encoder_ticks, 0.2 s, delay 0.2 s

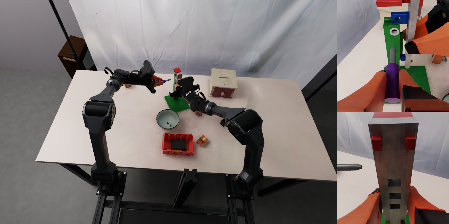R joints 35 115 -69 29 -22 -25, 479 -10 180, 86 36 -37, 39 -92 0, 28. L joints -5 117 -86 -72 57 104, 473 92 207, 35 -81 -47, -92 -39 0, 15. Camera -193 48 943, 54 0 -84, 2 -100 2
2451,3355,1267,2382,1802,1769,28,1991,3374,1072,1230,2698,3231,15

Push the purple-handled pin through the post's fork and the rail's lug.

2450,3359,1260,2388,1812,1759,0,1963,3385,1023,1259,2689,3171,0
